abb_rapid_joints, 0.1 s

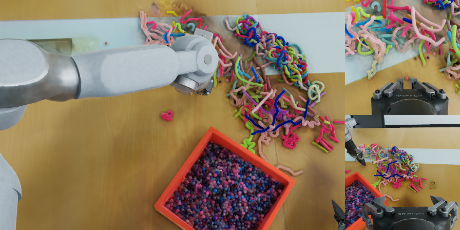R joints -121 73 71 134 20 -32 -38, 293 -342 169, 77 22 -60, 26 -97 -2, 102. L joints -11 -75 83 -69 -141 30 -46, 564 -1 13, 23 -6 -97, -24 -97 1, 15. Camera 114 15 1009, 35 3 -94, 10 -100 0
T_ROB_R: MoveAbsJ [-121.1,73.2,70.7,134.3,19.9,-32.4,-38.0], vmax, fine, tool0;
T_ROB_R: g_MoveTo 101.8;
T_ROB_L: MoveAbsJ [-11.0,-74.6,83.1,-68.9,-141.5,30.4,-46.0], vmax, fine, tool0;
T_ROB_L: g_MoveTo 15.3;

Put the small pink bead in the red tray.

T_ROB_L: MoveAbsJ [-11.0,-74.6,83.1,-68.7,-141.5,30.5,-45.9], vmax, fine, tool0;
T_ROB_L: g_MoveTo 0.0;
